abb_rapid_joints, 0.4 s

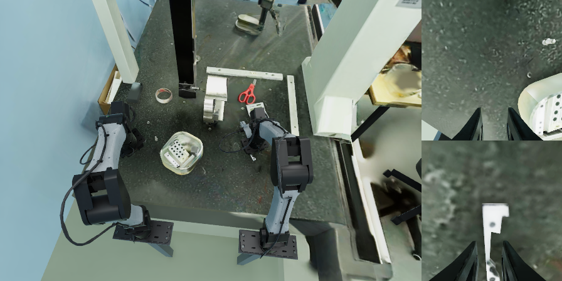R joints 10 113 73 -42 -2 -16, 380 -160 19, 14 6 -99, 43 -90 0, 25. L joints 16 81 63 -61 0 -32, 267 304 130, 19 5 -98, 72 -68 10, 24. Camera -147 -13 932, 52 3 -85, 10 -99 2
T_ROB_R: MoveAbsJ [9.6,113.0,73.3,-41.6,-2.2,-16.0], vmax, fine, tool0;
T_ROB_R: g_MoveTo 25.3;
T_ROB_L: MoveAbsJ [15.9,81.0,63.1,-61.0,0.1,-31.5], vmax, fine, tool0;
T_ROB_L: g_MoveTo 24.5;

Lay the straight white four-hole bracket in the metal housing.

T_ROB_R: MoveAbsJ [9.8,113.8,73.3,-42.1,-1.8,-15.9], vmax, fine, tool0;
T_ROB_R: g_MoveTo 25.4;
T_ROB_L: g_MoveTo 24.2;
